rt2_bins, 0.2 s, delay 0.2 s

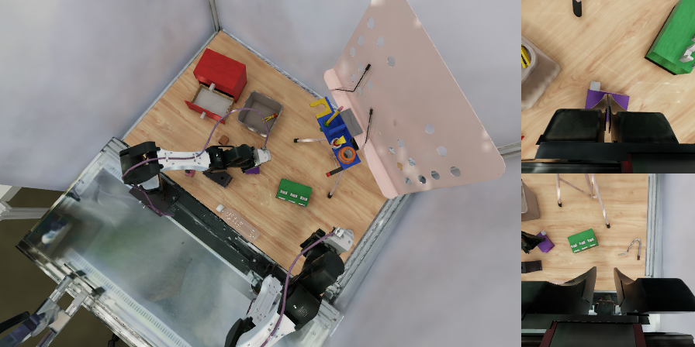R 220 -313 285, 74 1 -68, 1 -100 0, 34. L 337 22 49, 55 -49 -67, -67 -75 0, 0. Camera 170 -107 1087, 13 8 -99, 60 -80 1

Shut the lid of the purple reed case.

0 128 128 128 128 128 127 160 129 128 141 128 127 128 170
